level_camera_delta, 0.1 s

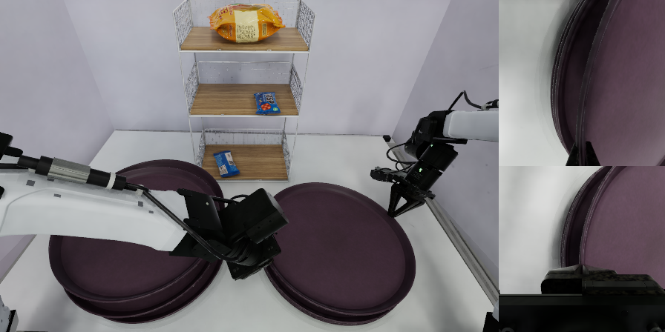R 371 509 402, -43 84 -31, -82 -52 -26, 3. L 42 501 276, 43 85 31, 81 -51 27, 5. Camera 589, 1 66 75, 100 -1 0

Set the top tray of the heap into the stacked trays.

R502504498500495499497 L503513504502496500495
